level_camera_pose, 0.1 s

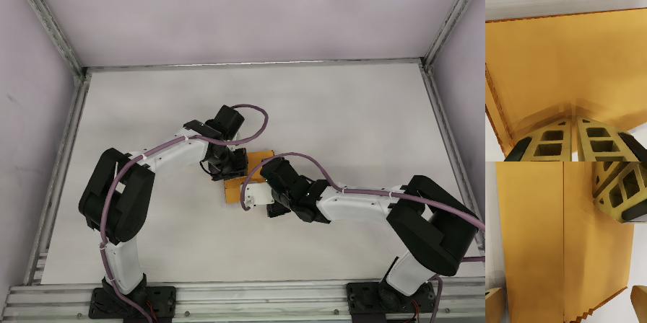R 45 889 426, -32 75 58, -10 -64 77, 89. L -31 890 454, 35 93 8, 93 -35 5, 0. Camera 943, -2 87 48, 100 3 0
R511722356468575558490436577089 L492722363535593508593465505000

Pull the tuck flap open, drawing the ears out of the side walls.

R512719356468573561493434575088 L492726362534594503594466505000
